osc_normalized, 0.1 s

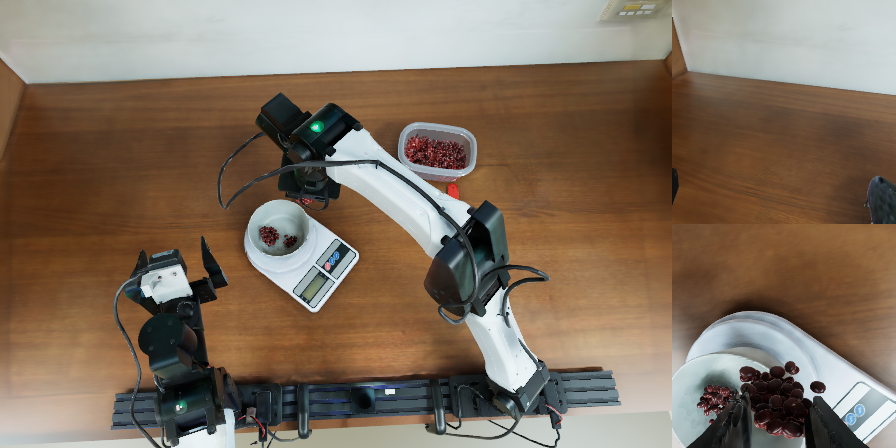R 359 94 144, 18 14 -97, -13 -98 -17, 22. L 236 308 186, 96 25 -11, 25 -97 0, 95. Camera -15 51 864, 39 -1 -92, -4 -100 0

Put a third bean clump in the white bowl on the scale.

[-0.036, 0.076, -0.022, 0.029, 0.001, -0.021, 0.58, 0.000, 0.000, 0.000, 0.000, 0.000, 0.000, -1.00]
